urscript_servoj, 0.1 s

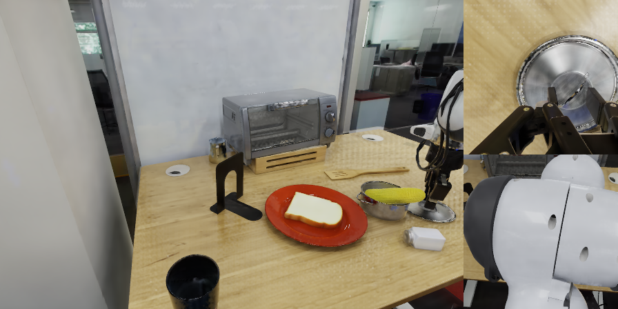R joints -30 4 -4 -155 3 160 -55, 335 -234 26, 0 0 -100, -29 96 0, 38. Camera 306 533 433, 66 -63 -41, -70 -72 -3
servoj([-0.5242, 0.0738, -0.0755, -2.6984, 0.0596, 2.7878, -0.9579])
rq_move(146)

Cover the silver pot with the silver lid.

rq_move(156)
